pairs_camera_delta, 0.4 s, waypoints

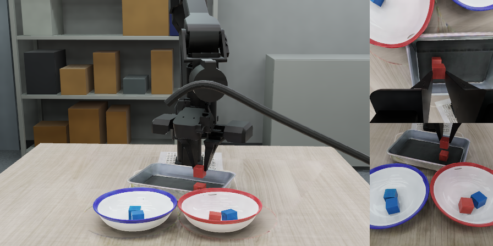R 32 80 892, 0 97 25, -92 -9 38, 16. Camera 342, 0 -97 -23

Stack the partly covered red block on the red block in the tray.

position x=+0 y=+8 z=+1 rotation rx=+0.0 ry=-0.5 rz=-0.2 grip=-6
